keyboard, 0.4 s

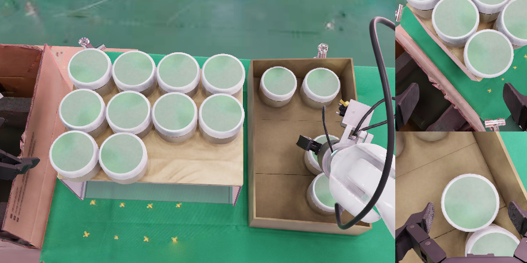R 292 887 326, 20 89 42, 90 0 -43, 96. L -299 671 263, 33 89 32, 70 0 -71, 96. Camera 969, 0 92 39, 100 0 0

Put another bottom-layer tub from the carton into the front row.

R> d3 f15 w4 L> x1
